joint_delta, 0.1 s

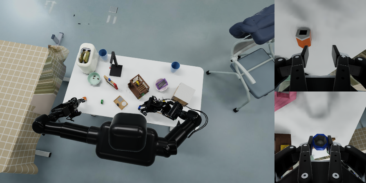R joints 59 -31 -13 88 -114 5 19, 272 -48 54, 3 71 -70, -95 23 19, 32. L joints -13 78 -27 -102 -119 7 -26, 258 476 65, 39 16 -91, -39 92 0, 46. Camera 10 -71 1444, 28 5 -96, 14 -99 -1

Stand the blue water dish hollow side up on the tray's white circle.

R410511545454624454514488 L500500500500500500500501
